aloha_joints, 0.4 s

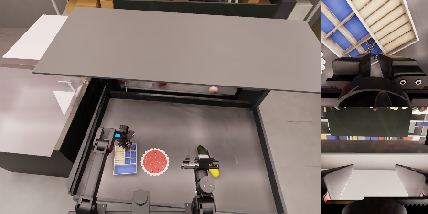R joints 0 3 2 -1 2 0, 246 -252 490, 100 -3 -6, 2 100 -2, 84. L joints -10 168 103 -15 2 21, 462 164 39, 15 -7 -99, 50 87 1, 16. Camera -93 -47 1344, 57 -2 -82, -1 -100 2
[-0.171, 2.926, 1.802, -0.261, 0.030, 0.365, 0.19, -0.004, 0.057, 0.029, -0.017, 0.031, 0.001, 1.00]

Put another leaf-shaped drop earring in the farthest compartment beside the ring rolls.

[-0.170, 2.938, 1.805, -0.271, 0.046, 0.372, 0.01, -0.004, 0.057, 0.029, -0.017, 0.031, 0.001, 1.00]
